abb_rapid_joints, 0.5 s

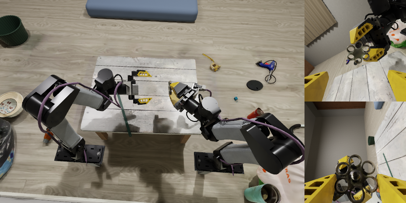R joints 34 78 9 67 -14 90, 261 -84 474, 66 75 -2, -2 -1 -100, 60. L joints -28 97 30 67 57 31, 261 15 483, 10 -100 -1, -86 -8 -50, 88. Camera -138 -19 1137, 45 2 -89, 6 -100 1
T_ROB_R: MoveAbsJ [34.0,77.5,9.0,67.4,-14.2,90.1], vmax, fine, tool0;
T_ROB_R: g_MoveTo 59.8;
T_ROB_L: MoveAbsJ [-27.9,97.3,29.9,66.6,56.5,30.5], vmax, fine, tool0;
T_ROB_L: g_MoveTo 88.2;

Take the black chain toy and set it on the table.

T_ROB_R: MoveAbsJ [34.0,77.0,9.1,67.3,-13.8,90.1], vmax, fine, tool0;
T_ROB_R: g_MoveTo 48.8;
T_ROB_L: MoveAbsJ [-28.2,98.1,29.8,68.4,56.2,29.6], vmax, fine, tool0;
T_ROB_L: g_MoveTo 90.2;
